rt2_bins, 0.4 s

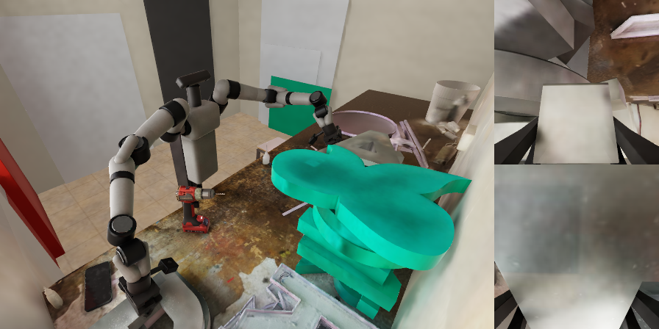R 354 -642 93, -8 -16 -98, 99 -14 -6, 70. L 600 293 232, 55 14 -82, -24 97 1, 50. Camera 793 -752 804, -47 68 -56, 83 56 0

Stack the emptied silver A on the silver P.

0 128 128 128 128 128 128 173 125 135 128 128 128 117 229
